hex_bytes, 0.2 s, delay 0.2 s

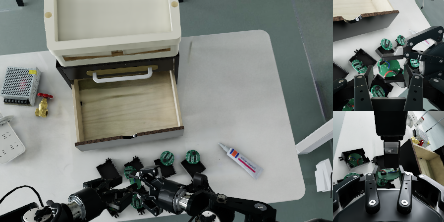R -88 935 107, -78 54 33, -2 -54 84, 43. L -108 911 100, 62 65 44, 78 -48 -40, 53. Camera 1048, 0 95 32, 100 0 0

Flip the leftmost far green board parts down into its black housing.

7FB7FD7FD800800800A0F7FE7FB8988057DA80A646
